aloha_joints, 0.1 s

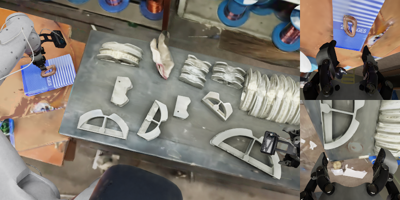R joints 71 -64 -99 -89 -42 -51 -23, 433 -399 259, 9 13 -99, 99 7 10, 107. L joints 145 37 -116 -61 -8 -44 -57, 425 560 152, -7 11 -99, -65 -76 -4, 55. Camera 200 -4 1213, 22 9 -97, 37 -93 0
[2.532, 0.644, -2.030, -1.065, -0.131, -0.770, -0.991, 0.45, 1.241, -1.111, -1.731, -1.551, -0.741, -0.893, -0.407, 0.89]

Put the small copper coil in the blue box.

done
